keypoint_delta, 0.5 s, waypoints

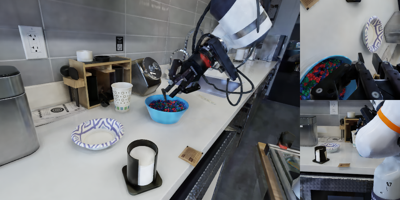R 77 168 476, -66 68 -30, -69 -72 -11, 24. Camera 311, 2 39 92, 100 -6 0

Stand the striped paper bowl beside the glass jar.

R379570438480497537479486533
